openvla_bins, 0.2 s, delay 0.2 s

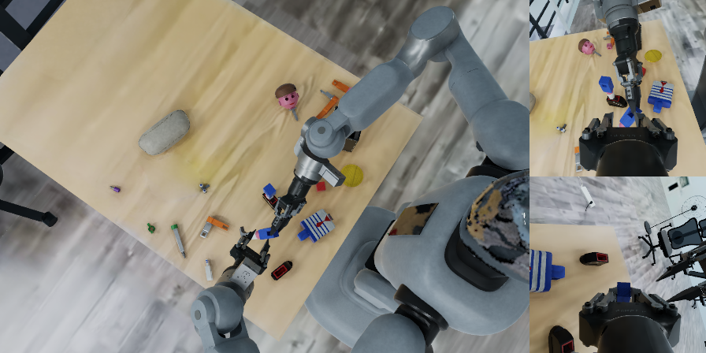R 30 147 1222, -41 82 39, -59 8 -80, 24. L -10 153 1159, 27 -41 87, 81 58 2, 38. Camera 1356, -1 -22 -97

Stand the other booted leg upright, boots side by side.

127 125 123 112 148 141 0 128 128 128 128 128 128 93
